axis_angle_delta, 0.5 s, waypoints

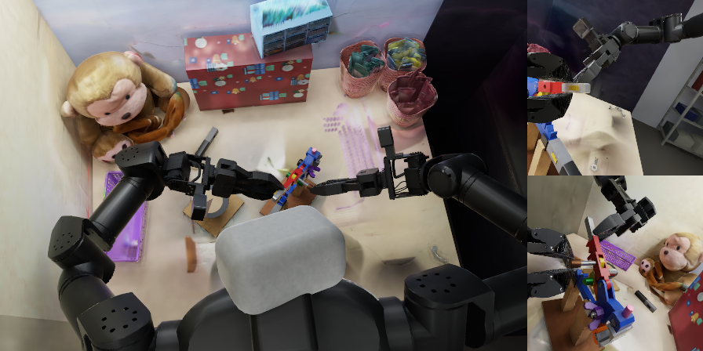R 356 -135 203, 10 92 -39, 46 -39 -80, 13. L 355 -40 234, -23 -94 -26, -37 33 -87, 14. Camera 6 15 1266, 35 -2 -93, -10 -99 -2

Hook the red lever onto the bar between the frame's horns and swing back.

right position: -0.2 0.3 -0.1; rotation: -0.82 0.19 -0.54 0.5; gripper: 0.0
left position: 0.0 0.0 0.0; gripper: 0.0
